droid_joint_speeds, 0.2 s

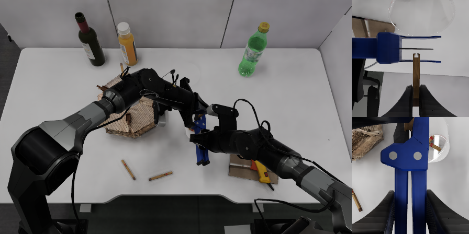R joints 35 84 -45 23 28 19, 256 -83 138, 33 44 -83, 4 -89 -46, 29. L joints -36 113 -90 -48 47 -106, 331 -87 183, 4 -73 -68, 100 8 -3, 6. Camera -5 -8 859, 42 0 -91, 1 -100 0

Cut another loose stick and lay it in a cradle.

[0.00, 0.00, 0.00, 0.00, 0.00, 0.00, 0.53, 0.00, 0.00, 0.00, 0.00, 0.00, 0.00, 1.00]
